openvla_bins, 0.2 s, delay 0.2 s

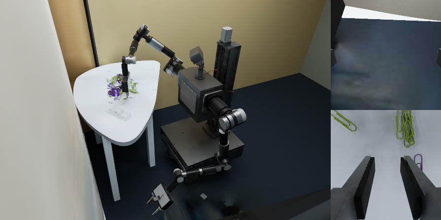R -282 -109 1886, -1 79 62, -1 -62 79, 20. L -96 670 1725, -66 73 18, -43 -57 70, 82. Base. Head -31 33. Camera 1114, 0 -79 -61

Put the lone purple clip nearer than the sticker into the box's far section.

136 124 138 127 120 122 64 128 128 128 128 128 128 255 128 128 128 128 128
